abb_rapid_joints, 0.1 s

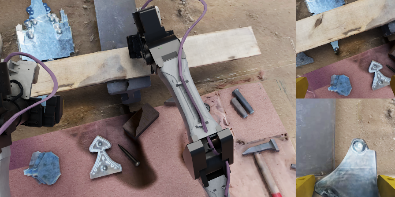R joints 28 139 138 -57 7 11, 530 36 144, 53 15 -84, 28 -96 0, 73. L joints 13 76 94 -81 6 10, 276 276 292, 46 0 -89, 2 -100 1, 94. Camera 63 -9 1063, 31 3 -95, 11 -99 0
T_ROB_R: MoveAbsJ [28.1,139.4,138.4,-56.7,6.8,10.6], vmax, fine, tool0;
T_ROB_R: g_MoveTo 72.5;
T_ROB_L: MoveAbsJ [12.7,76.4,94.1,-80.9,6.0,10.5], vmax, fine, tool0;
T_ROB_L: g_MoveTo 94.4;

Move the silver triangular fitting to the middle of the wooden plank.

T_ROB_R: MoveAbsJ [31.3,131.6,132.5,-55.2,1.6,2.4], vmax, fine, tool0;
T_ROB_R: g_MoveTo 69.5;
